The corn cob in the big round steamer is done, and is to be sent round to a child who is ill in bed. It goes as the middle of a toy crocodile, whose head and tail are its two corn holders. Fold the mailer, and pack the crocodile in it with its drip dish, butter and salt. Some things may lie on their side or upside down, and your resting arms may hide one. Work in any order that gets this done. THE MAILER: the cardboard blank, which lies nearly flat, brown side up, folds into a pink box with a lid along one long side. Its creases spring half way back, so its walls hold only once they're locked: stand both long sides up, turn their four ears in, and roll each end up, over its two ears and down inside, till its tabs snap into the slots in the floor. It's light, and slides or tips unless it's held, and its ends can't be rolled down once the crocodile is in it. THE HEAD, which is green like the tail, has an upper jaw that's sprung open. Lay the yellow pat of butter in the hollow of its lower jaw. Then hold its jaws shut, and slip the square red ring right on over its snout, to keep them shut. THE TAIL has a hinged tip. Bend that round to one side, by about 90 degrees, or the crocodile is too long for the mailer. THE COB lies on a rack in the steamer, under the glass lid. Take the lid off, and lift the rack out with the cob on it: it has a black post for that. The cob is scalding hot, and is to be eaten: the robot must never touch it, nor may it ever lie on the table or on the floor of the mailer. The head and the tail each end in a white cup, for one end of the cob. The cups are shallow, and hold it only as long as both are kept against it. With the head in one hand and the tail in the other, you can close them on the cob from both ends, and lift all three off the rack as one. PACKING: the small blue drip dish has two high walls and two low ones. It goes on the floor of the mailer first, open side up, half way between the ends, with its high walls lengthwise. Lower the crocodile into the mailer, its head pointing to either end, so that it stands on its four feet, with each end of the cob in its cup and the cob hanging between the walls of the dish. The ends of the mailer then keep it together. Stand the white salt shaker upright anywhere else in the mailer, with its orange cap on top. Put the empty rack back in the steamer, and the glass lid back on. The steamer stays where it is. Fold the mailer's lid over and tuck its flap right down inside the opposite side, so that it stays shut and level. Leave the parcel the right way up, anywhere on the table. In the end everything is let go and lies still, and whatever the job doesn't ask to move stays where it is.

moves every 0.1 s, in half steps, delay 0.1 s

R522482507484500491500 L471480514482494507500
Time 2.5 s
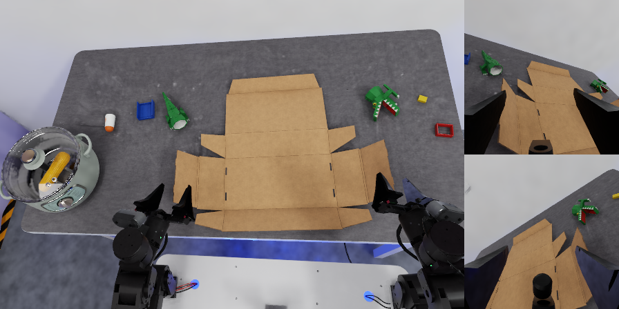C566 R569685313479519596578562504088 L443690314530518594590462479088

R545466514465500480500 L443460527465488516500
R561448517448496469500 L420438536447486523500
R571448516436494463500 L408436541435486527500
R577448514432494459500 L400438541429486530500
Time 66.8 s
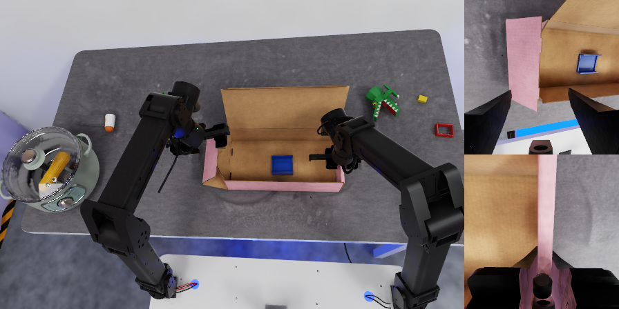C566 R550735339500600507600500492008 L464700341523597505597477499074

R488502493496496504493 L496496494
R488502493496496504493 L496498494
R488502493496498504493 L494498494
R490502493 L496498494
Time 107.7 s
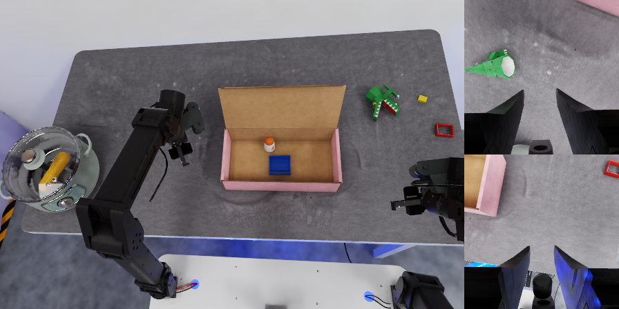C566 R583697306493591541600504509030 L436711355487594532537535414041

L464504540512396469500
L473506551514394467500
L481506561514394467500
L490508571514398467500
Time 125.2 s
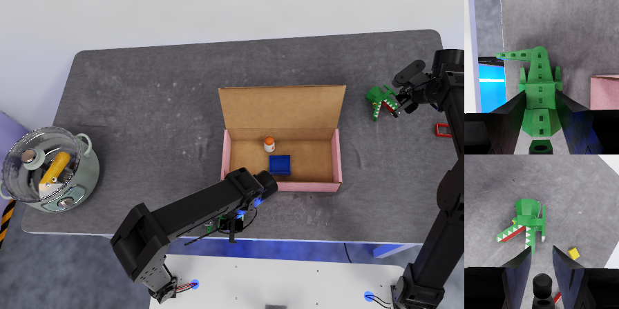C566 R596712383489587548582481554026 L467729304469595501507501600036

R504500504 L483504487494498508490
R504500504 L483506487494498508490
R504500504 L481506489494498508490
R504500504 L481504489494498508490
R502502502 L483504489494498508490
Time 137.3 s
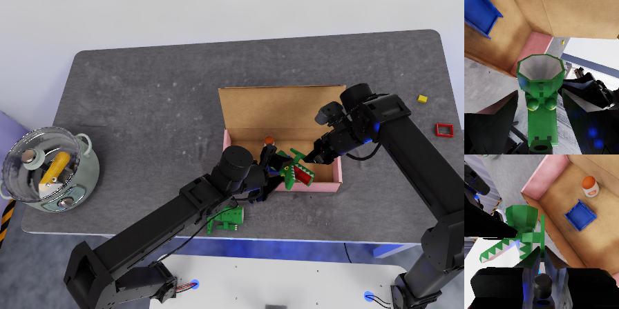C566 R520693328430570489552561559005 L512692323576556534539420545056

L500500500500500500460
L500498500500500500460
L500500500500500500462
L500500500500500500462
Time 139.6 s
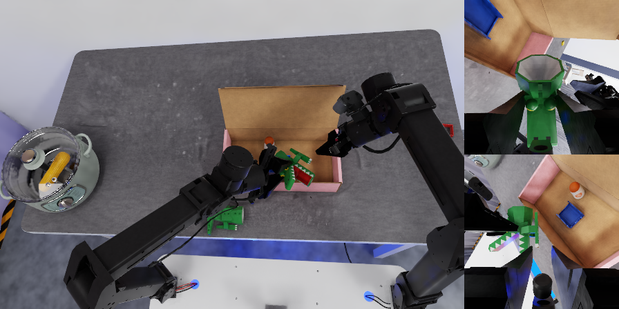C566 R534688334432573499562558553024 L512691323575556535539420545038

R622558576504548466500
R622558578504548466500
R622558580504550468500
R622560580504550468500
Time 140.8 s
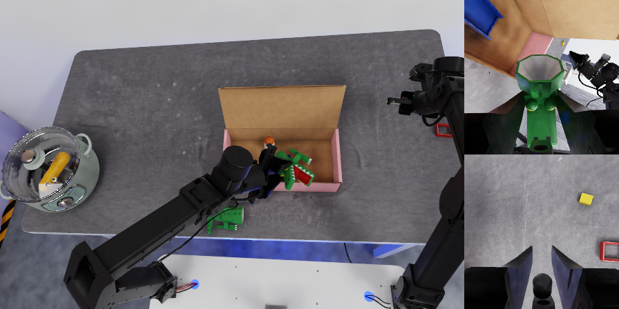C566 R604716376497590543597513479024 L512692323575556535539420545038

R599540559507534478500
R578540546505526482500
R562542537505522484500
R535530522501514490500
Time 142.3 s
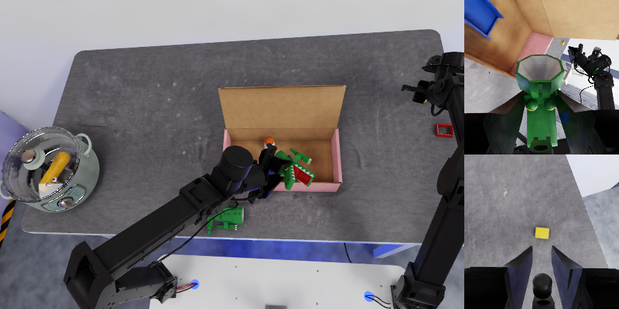C566 R620724387515588546592504462024 L512692323575556535539420545038

R504506500
R504506500
R504506498
R504506498
R504506500
R504506500
R504506500
R504506500
R504504500
R504504500
R504504500
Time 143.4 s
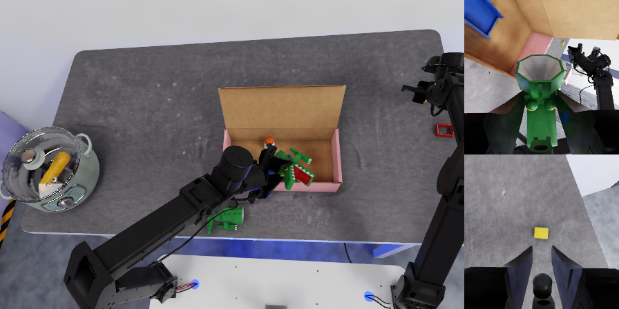C566 R620725387515588545592504461024 L512692323575556535539420545038

R504502498
R504502498
R504504500
R504502500
R504502500
R504502500
R504502500
R504510506500504498523
R505518512500508498523
R503524514500508498512
R499522516500508500500
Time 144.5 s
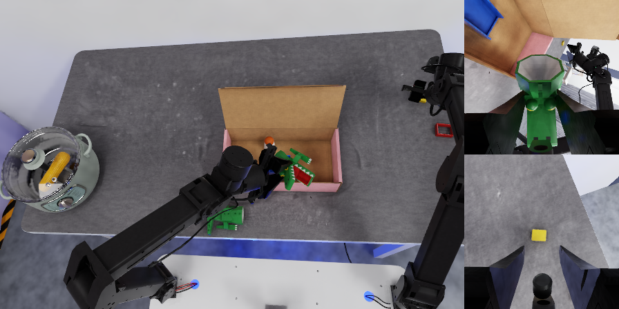C566 R621727388517588544591503458045 L512692323575556535539420545038

R501522518500506500500
R503522516
R503520510500504500500
R500514508
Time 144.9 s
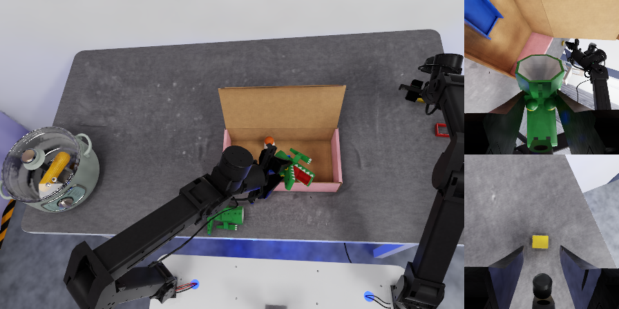C566 R622732390519588543589503455046 L512692323575556535539420545038

R503512510
R503512510
R502514508
R502514508
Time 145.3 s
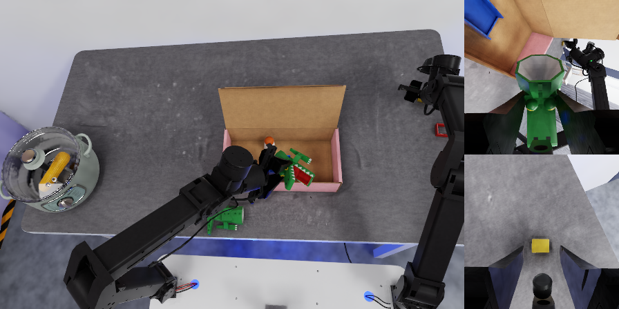C566 R622734392519588543589503454046 L512692323575556535539420545038

R502510508
R502506504
hold
hold
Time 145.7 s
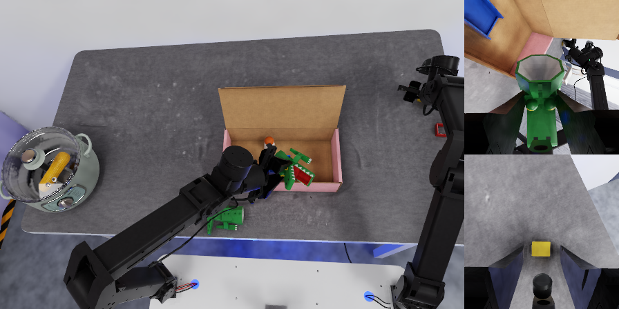C566 R622736392519588544589504454046 L512692323575556535539420545038

hold
R500500502500500498460
R500500500500500498460
R500502500500500500469
R498502500500498500479
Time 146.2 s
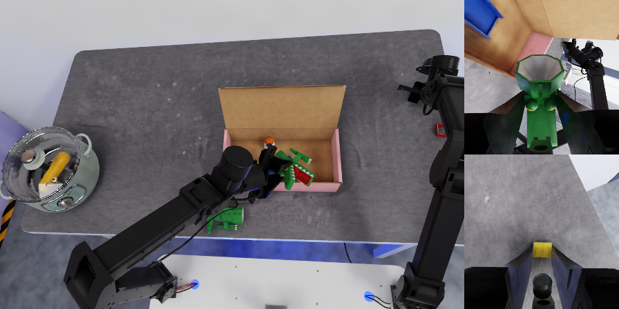C566 R622735393520588544589503454023 L512692323575556535539420545038

R498502500500498500479
R498502500500498500479
hold
hold
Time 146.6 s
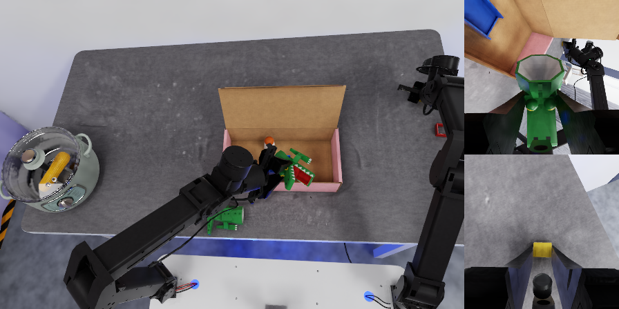C566 R623735393520588544589503454023 L512692323575556535539420545038

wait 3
R490470493498496500490 L484500495480492507490
R483438487498494500490 L467498490461482514490
R442428463496478500490 L451500482439470521490
R407432447498464500490 L439508477427462526490
R385446436496454500490 L432518471422456532490
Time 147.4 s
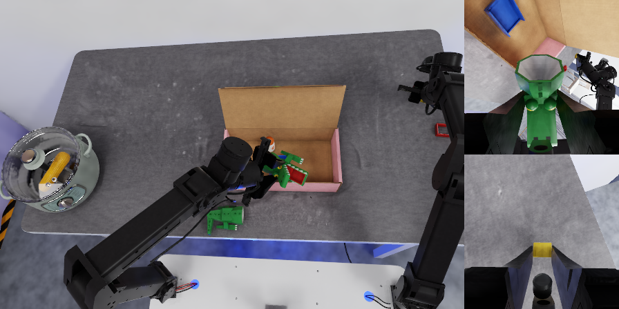C566 R617727387516589542592502461023 L506690322566569528538437568038

R379452436498450500490 L430522470422452534490
R382448434500448500490 L440526471430454532490
R384446434502448500490 L449528473437458529490
R382446432502446502490 L465532478449466527490
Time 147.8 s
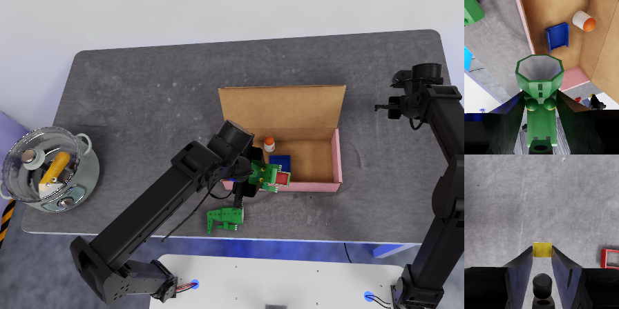C566 R593719373502591542600502492023 L495694319546588509523478595038

R382450430500446502490 L475532481457470524490
R382450428500442502490 L485522485473480515490
R382450426500440502490 L487510487486490509490
R382450422500438502490 L491502490494496504490
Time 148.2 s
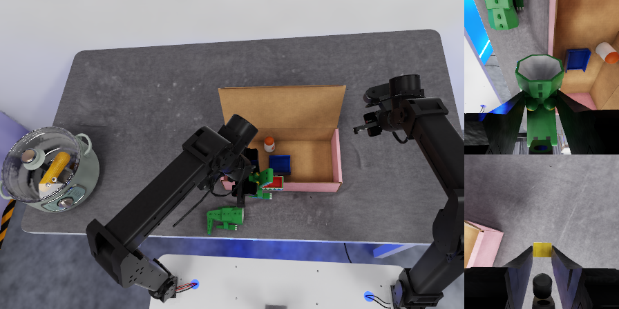C566 R570710360486591539596503528023 L492698317535593497510500600038

R382452422500438502490 L492502492494496504490
R382452420502436504490 L492502492494496504490
R382452420502436504490 L493502490494498504490
R382452418502434504490 L494502492494498504490
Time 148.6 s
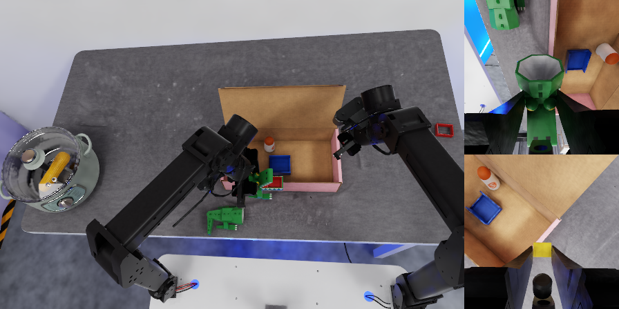C566 R546702345471591530577504564023 L492698317535593497509500600038

R382450418502432506490 L494502492494498504490
R388450420502432506490 L491502490494498504490
R390450422502434508490 L491504490494498504490
R402456427502442508490 L492504492494498502490
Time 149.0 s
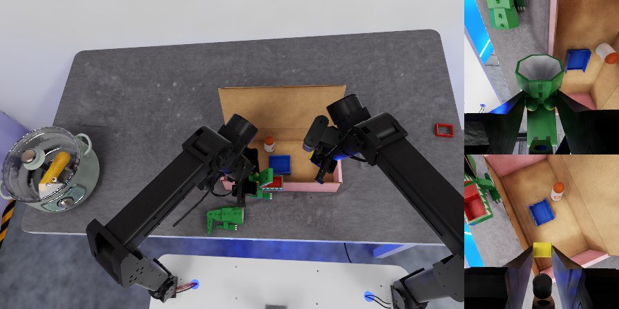C566 R523694330458589516543504590023 L492698317535593497509500600038

R412462432500448506490 L492502492494498502490
R429468444500458504490 L493504490494498504490
R439472451498464506490 L493504488494498504490
R466482470498480504490 L493504488494498504490
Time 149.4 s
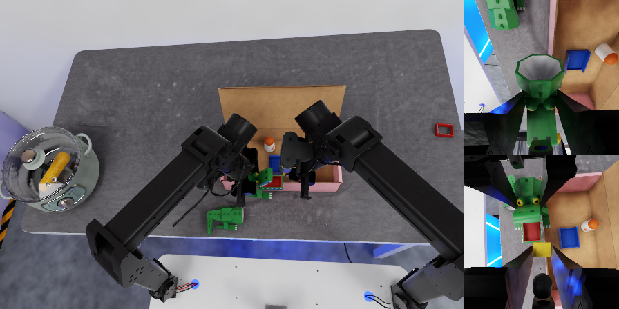C566 R506688319453588503513503599023 L492698318536593497509500600038

R485490485498492502490 L493504490494498504490
R498494494 L493504490494498504490
R498494494 L493504490494498504490
R498494494 L493504488494498504490
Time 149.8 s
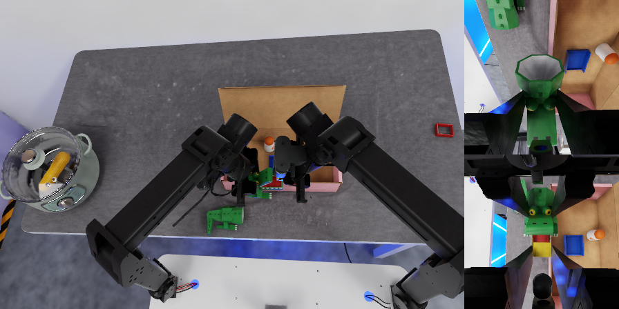C566 R504687316453588500507504600023 L492698318536593497509500600038

R498494494 L493504488494498504490
R498494494 L494502492
R498494494 L496502494
R498494494 L496502494
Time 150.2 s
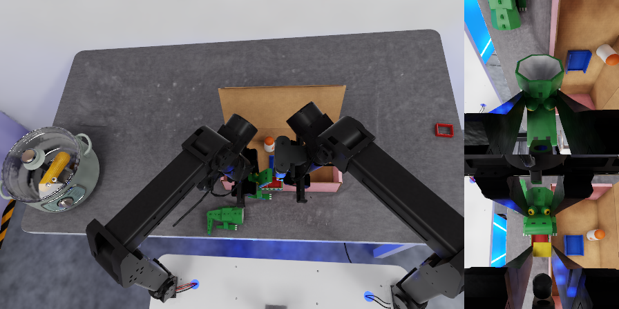C566 R504687316453588500507504600023 L491698317535594496509501600038

R498494496 L496502494
R498494496 L496502494
R498494498 L496502494
R498494498 L496502494
R498496498 L496502494
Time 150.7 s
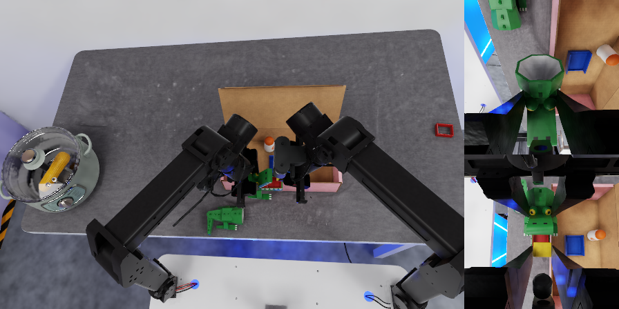C566 R503687316453588500507504600023 L491698317535594496509501600038

R498496498 L496502496
R498496498
R498496498
R498496498
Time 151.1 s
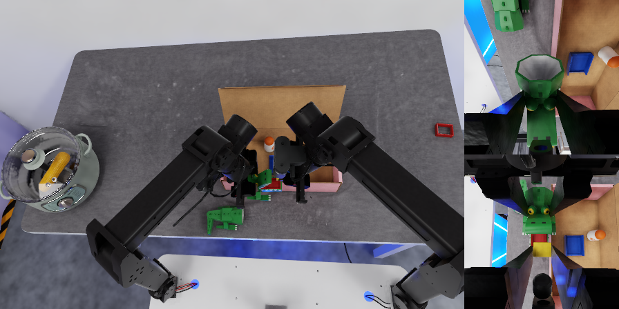C566 R503686316452588500507504600023 L491698316534594495508503600038

R498496498
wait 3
R492514496
R486526495
R484528497
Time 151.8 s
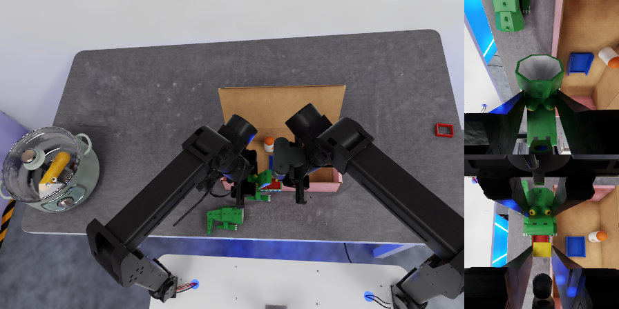C566 R502688315452588499506504600023 L491699316534594495508503600038

R490516503
R492516504
R494516504
R494516502
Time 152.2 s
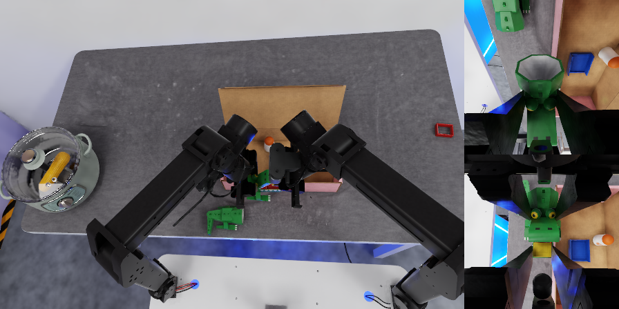C566 R500692314452588498505505600023 L491699316534594495508503600038

R494514504
R496514506
R496516506
R496518506
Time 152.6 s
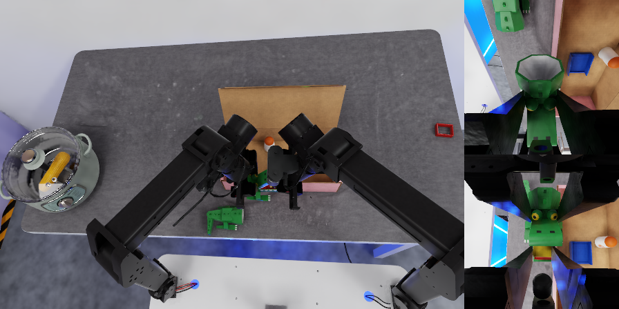C566 R499694314451587499505505600023 L491699316534594495508503600038

R498514506
R500508506
R500506506
R500506506
